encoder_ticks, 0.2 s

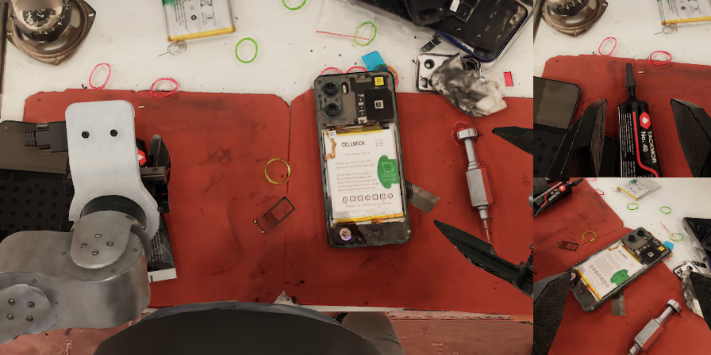R joints 13 -42 -35 -40 28 41 68, 202 -165 120, 50 73 -46, 83 -55 3, 82. L joints -24 49 -34 -49 -100 29 92, 247 118 59, 70 7 -71, 9 -100 -2, 45. Camera 94 -4 695, 19 0 -98, 1 -100 0
2199,1573,1645,1588,2365,2513,2827,82,1772,2605,1666,1495,912,2377,3095,45

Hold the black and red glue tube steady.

2198,1573,1644,1589,2365,2513,2827,82,1782,2591,1650,1510,942,2363,3091,44
